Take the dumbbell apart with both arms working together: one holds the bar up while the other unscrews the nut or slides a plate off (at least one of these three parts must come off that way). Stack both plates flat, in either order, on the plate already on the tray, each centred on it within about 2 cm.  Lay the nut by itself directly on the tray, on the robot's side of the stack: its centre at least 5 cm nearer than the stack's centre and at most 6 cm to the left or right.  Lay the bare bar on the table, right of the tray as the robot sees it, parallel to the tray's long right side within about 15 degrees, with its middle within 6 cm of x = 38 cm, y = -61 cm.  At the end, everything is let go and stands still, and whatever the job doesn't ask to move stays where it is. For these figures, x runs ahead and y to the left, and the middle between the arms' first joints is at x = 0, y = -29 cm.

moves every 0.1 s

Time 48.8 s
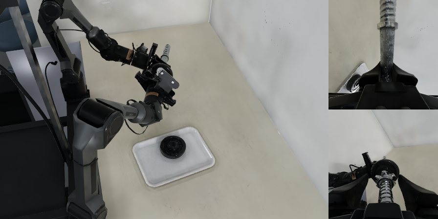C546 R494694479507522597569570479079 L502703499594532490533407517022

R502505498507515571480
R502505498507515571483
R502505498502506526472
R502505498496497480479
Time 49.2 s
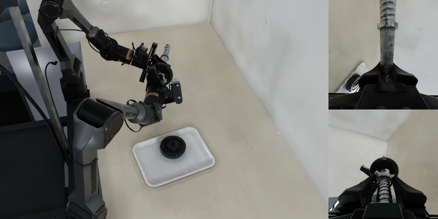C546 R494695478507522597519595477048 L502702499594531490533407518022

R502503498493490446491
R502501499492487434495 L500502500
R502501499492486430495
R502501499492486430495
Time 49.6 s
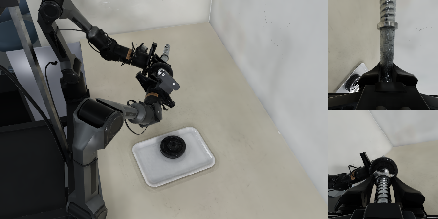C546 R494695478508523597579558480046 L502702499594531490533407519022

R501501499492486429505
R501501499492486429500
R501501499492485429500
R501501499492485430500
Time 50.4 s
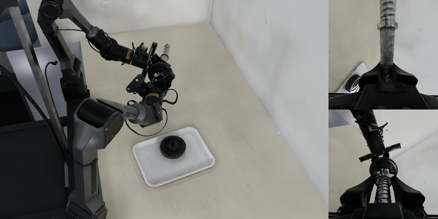C546 R494696478509523597564424512046 L502702499594531490533407518022

R500500499492485429500
R500501499492485429500
R500501499492485429500
R500501499491485429500
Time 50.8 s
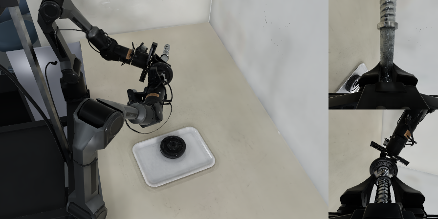C546 R494696478509523597477406524046 L502702499594532490533407518022

R499501499491485430500
R500501499491485430500
R500501499496494475539
R500501499502504521539
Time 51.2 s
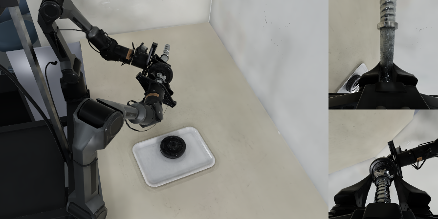C546 R494696478508523597428434522069 L502702499594532490533407518022

R501501499506511555525
R501501499507514567505
R501501499508515571500
R501501499508515571500
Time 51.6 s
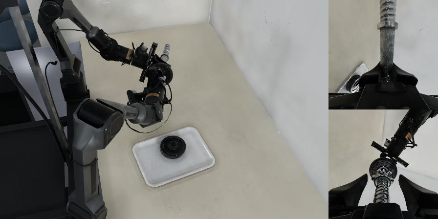C546 R494696478508523597492403524084 L502702499594532490533407517022

R501501499508515572500
R501501499508515572500
R501501499508515572500
R501501499508515572500
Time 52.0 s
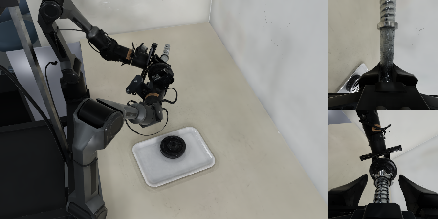C546 R494695478508524597567426512084 L502702499594532490533407517022

R501501499509515572500
R501501499509515572500
R501501499508515572500
R501503499508515573500
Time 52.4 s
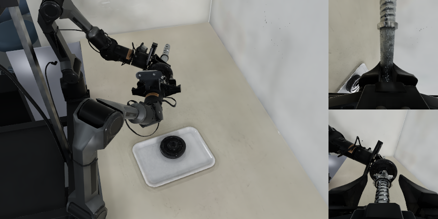C546 R494695478508523597600496493084 L502702499594532490533407517022

R501503498508515573500
R501503498508515572500
R501503498507515572500
R501504498507515572500
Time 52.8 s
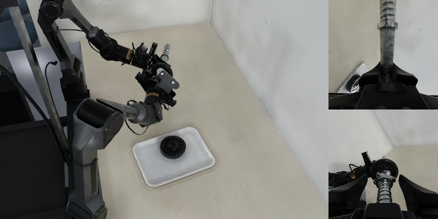C546 R494694478507522597569569479084 L502702499594532490533407517022

R501504498507515572485
R501504498507515571485
R501503498504511549493
R502503498502507526500
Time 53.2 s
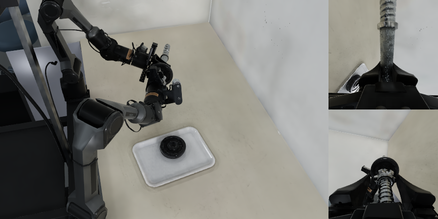C546 R494694478507522597507597478069 L502702499594532490533407518022

R502504498500503509500
R503504497499502503500
R503504497
R503504497
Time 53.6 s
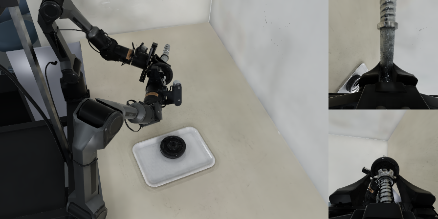C546 R494694478507521597503598478069 L502702499594532490533407518022

R503504497
R502503498
R502502499
hold
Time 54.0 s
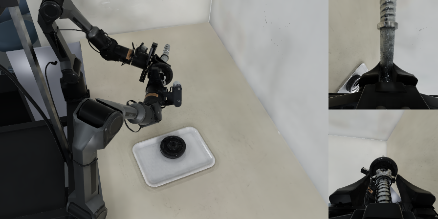C546 R494695478507523597502597477069 L502702499594532490533407518022

hold
hold
R500500499497495477471
R500500499495491454471
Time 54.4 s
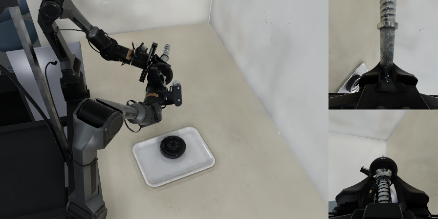C546 R494695478507523597506597477055 L502702499594532490533407518022

R501500499493487437485
R500499500493486431494
R500498500493485430494
R500498500493485429494
